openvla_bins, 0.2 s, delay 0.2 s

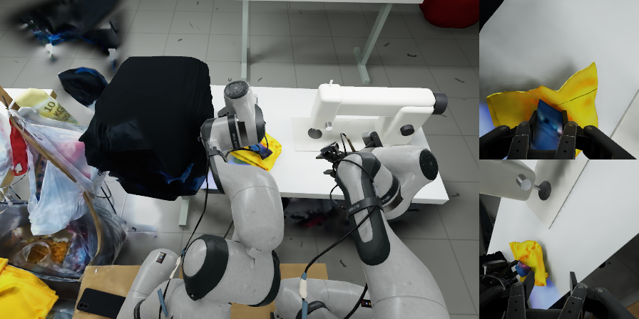R 272 16 941, -38 2 93, 46 87 17, 55. L 47 -70 1108, 16 34 93, 80 -60 9, 37. Camera 1707, 1 -55 -84

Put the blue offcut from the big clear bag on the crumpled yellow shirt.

128 128 128 128 128 128 158 128 128 128 128 127 128 172
